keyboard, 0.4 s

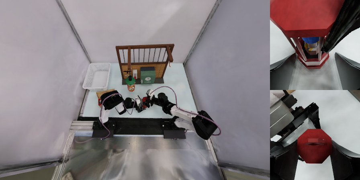R 72 848 386, -82 34 46, 49 3 87, 57. L 63 933 376, 94 23 24, 24 1 -97, 84. Camera 961, -2 86 50, 100 2 0

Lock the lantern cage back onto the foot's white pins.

R> x41 L> a2 s1 x40
